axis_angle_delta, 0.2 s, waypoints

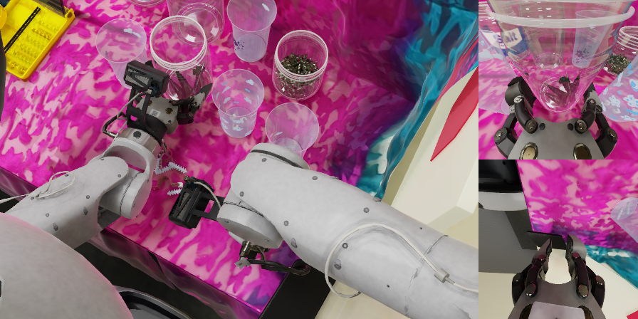R 289 -132 115, 0 1 -100, 100 8 0, 27. L 493 131 53, 98 9 -15, 9 -100 1, 98. Camera 136 -182 946, 28 15 -95, 48 -88 0

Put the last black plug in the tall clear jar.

right position: 0.0 0.0 0.0; rotation: -0.62 -0.76 0.18 0.1; gripper: 2.8
left position: 0.0 -0.2 0.0; rotation: -0.16 -0.22 -0.96 0.2; gripper: 5.7
